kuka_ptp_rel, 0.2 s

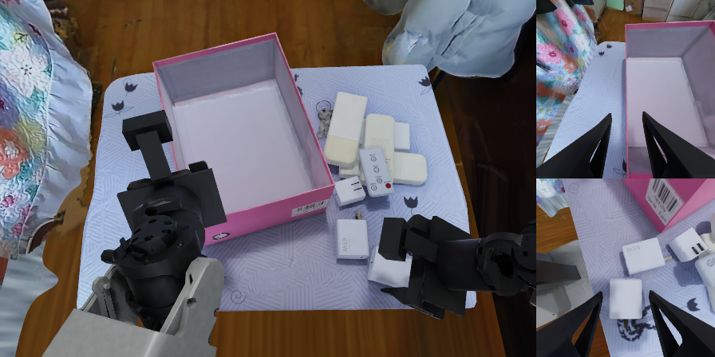R joints -14 -56 64 96 -24 -24 18, 381 -206 32, 21 44 -87, 90 -43 0, 69. L joints -8 3 -23 -95 25 35 -38, 523 70 114, 70 9 -71, 13 -99 0, 44. Torso joints -172. Base. Camera 320 -25 551, 39 -5 -92, -16 -99 -1

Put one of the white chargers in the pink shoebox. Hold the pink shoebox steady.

R: PTP_REL {A1 0.00, A2 0.47, A3 0.12, A4 -0.92, A5 0.22, A6 0.39, A7 0.00}
R: GRIP(66.8)
L: PTP_REL {A1 0.08, A2 0.09, A3 -0.03, A4 0.72, A5 -0.11, A6 -0.61, A7 0.18}
L: GRIP(41.8)
